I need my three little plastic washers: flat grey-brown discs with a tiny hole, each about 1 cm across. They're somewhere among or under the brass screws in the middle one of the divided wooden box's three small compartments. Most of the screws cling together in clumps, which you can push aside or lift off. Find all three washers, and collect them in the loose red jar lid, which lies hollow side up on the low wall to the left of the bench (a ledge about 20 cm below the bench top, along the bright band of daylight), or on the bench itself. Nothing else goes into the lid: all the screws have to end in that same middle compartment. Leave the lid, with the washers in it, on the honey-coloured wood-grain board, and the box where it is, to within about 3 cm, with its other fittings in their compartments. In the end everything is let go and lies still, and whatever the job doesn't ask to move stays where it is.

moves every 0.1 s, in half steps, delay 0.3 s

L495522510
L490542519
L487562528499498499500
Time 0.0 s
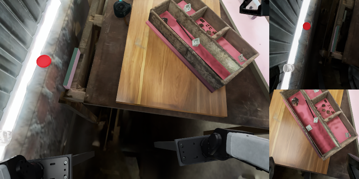C570 R571558317493588547599500514098 L414556295492587548599502513099

L487566528
L487570528499496499500
L484572527
L483572529
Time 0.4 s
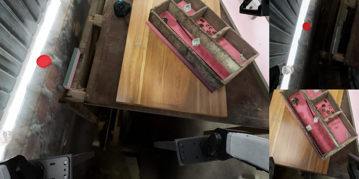C570 R571558317493588547599500514098 L413564299493588547599501513099

L483576529496494498500
L480580529495494497500
L480580529496494498500
L480580529496494498500
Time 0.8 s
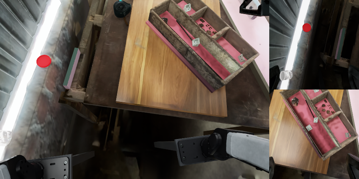C570 R571558317493588547599500514098 L411574304492587548599502513099

L480580529496492498500
L478580530495492497500
L479580527495492497500
L479580527496492498500
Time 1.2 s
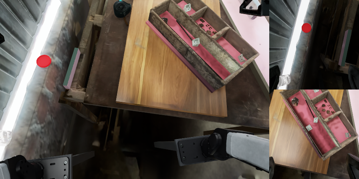C570 R571558317493588547599500514098 L408588311492588547599501514099

L477580526496492498500
L477582526496492498500
L477582526495494497500
L479582524495494497500
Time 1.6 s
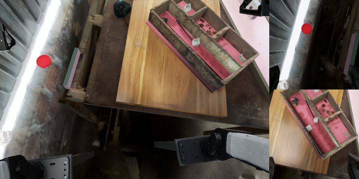C570 R571558317493588547599500514098 L406601317492588546599501516099

L477582526496492498500
L479582524496492498500
L477584523495492497500
L477584523495492497500
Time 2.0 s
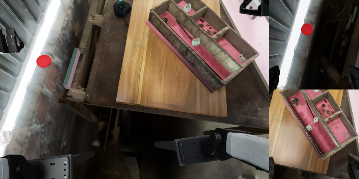C570 R571558317493588547599500514098 L403613323492589545599500517099

L476582524496492498500
L474578528497492500500
L474574531497492500500
L471572537497494500500
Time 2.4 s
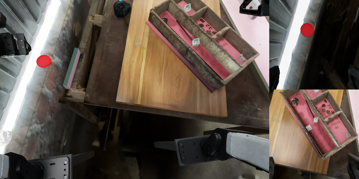C570 R571558317493588547599500514098 L400627328492590543598500519099

L469564546501494501500
L466560549504492502500
L469562546504492502500
L469566544503492500500
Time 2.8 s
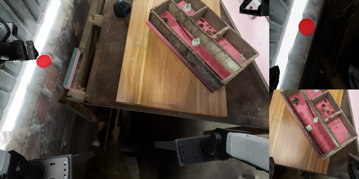C570 R571558317493588547599500514098 L399642331493592539598499520099

L469568544501492501500
L471568542501492501500
L472568544504494502500
L474570542504494502500
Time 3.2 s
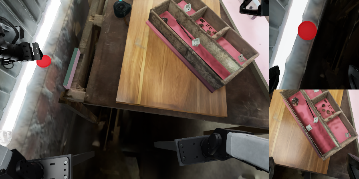C570 R571558317493588547599500514098 L396652337492592539598499522099

L475570541504496502500
L480546529
L481540527
L480536531504496502500
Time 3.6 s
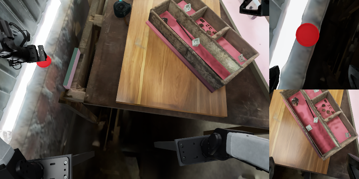C570 R571558317493588547599500514098 L394665342492592538597499523099

L481538533505496503500
L485532522
L486528518
L486522520
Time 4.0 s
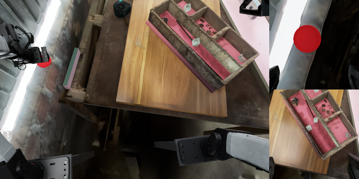C570 R571558317493588547599500514098 L392674346492592539597499523099

L487520522
L488520519
L489518518
L489518518
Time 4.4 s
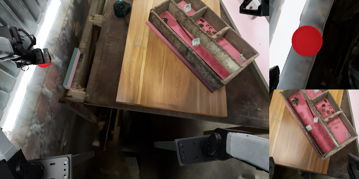C570 R571558317493588547599500514098 L392679347491592538597499523099

L489518518
L489514518
L489508515
L491502514
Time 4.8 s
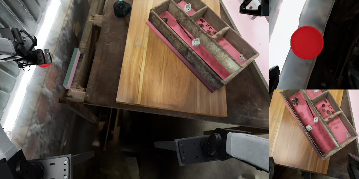C570 R571558317493588547599500514098 L391682348491592538597500524099

L491502514
L492502512
L494502508
L496502504
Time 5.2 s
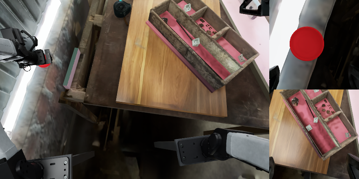C570 R571558317493588547599500514098 L391683349491592539597500524099

hold
hold
hold
hold
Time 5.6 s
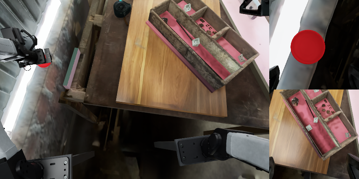C570 R571558317493588547599500514098 L390683350490591540597500525099

L493514501
L484526503
L481538503
L479540500
L483536505
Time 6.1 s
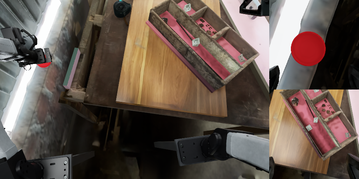C570 R571558317493588547599500514098 L390684351490591540597500525099

L487530509
L492528509
L497528508
L499520501
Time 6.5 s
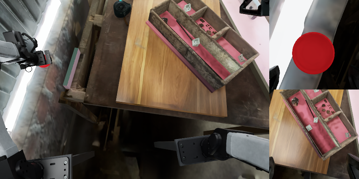C570 R571558317493588547599500514098 L387691351489591540596500527099

L499520501
L499518501
L499520501
L502516496496504498500
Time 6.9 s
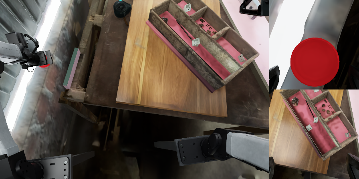C570 R571558317493588547599500514098 L385695354489591541596500527099

L502516496496504498500
L501514499
L500516500
L501518499
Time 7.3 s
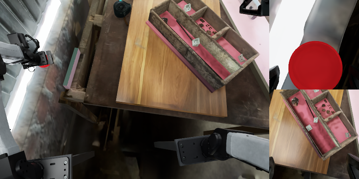C570 R571558317493588547599500514098 L385698355489591541596500527099

L503514495
L505510493496504498500
L505504493
L503502495
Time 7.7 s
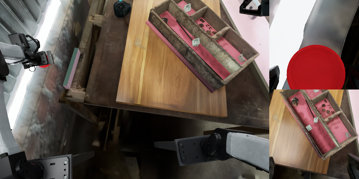C570 R571558317493588547599500514098 L384699357488590541596500527099

L505504493
L505502493
L503502495
hold
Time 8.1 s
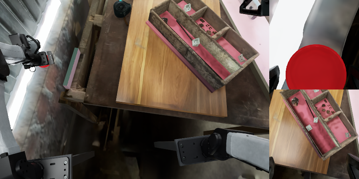C570 R571558317493588547599500514098 L385700356489591541596500527099

hold
hold
hold
L501500499499500499467
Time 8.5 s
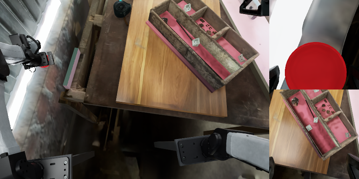C570 R571558317493588547599500514098 L385700356489591540597500526099

L501500499499500499467
L506500500500500497479
L506502500501498499481
L506502500501496499481
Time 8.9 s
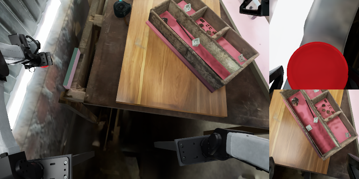C570 R571558317493588547599500514098 L384700356489591539597501524086

L506502500501496499481
L507474499
L507446499
L513418499500498500490
L515398502500498500493
L515376519507498502493
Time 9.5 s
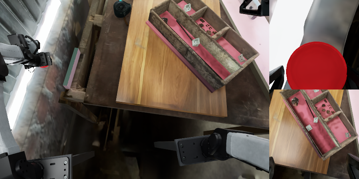C570 R571558317493588547599500514098 L384700355490591540597501524079

L510388532511498503493
L500500500500500500490
L500500500500500500490
L506508495
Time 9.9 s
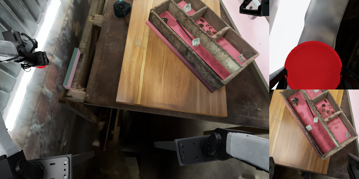C570 R571558317493588547599500514098 L386690352491593536597500524073

L504492502
L504490504
L504490504
L504490504
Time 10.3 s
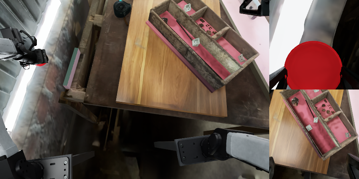C570 R571558317493588547599500514098 L386689352491593537597500523073

L504490504
L503490503
L514468501501502501490
L526444499501504501490
L532414503504506502490
L537390520508508503490
L537382523508510503490
L526414517507506502490
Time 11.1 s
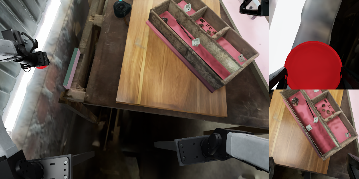C570 R571558317493588547599500514098 L389688348493594534597499523073

L526424509507506502490
L534426499503506500490
L543412500503508500490
L533418513507508502490
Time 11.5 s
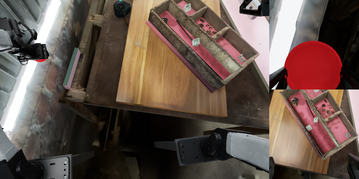C570 R571558317493588547599500514098 L394674351494593537598500518073

L532414515508508503490
L535416503504506502490
L541410498503508500490
L532422509507506502490
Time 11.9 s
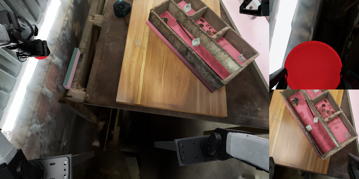C570 R571558317493588547599500514098 L399665349495593536599499515073

L531418510508506503490
L535420501504506502490
L543412497503508500490
L531422505507506502490
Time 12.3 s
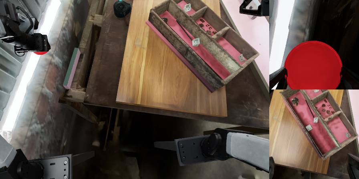C570 R571558317493588547599500514098 L405653349497593537599499511073

L534420505507504502490
L540424497504506502490
L550416496504506502490
L535430503507504502490
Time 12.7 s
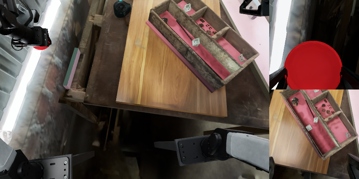C570 R571558317493588547599500514098 L411643349498593537600499506073

L537432502507504502490
L546434497506502500490
L537444499
L548440503507504502490
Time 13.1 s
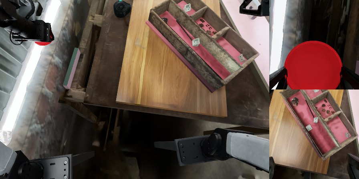C570 R571558317493588547599500514098 L417634348500593537600499501073

L553444496504506502490
L567446494504510502490
L575442500510512502490
R503518516496506501495 L578448497510514502490
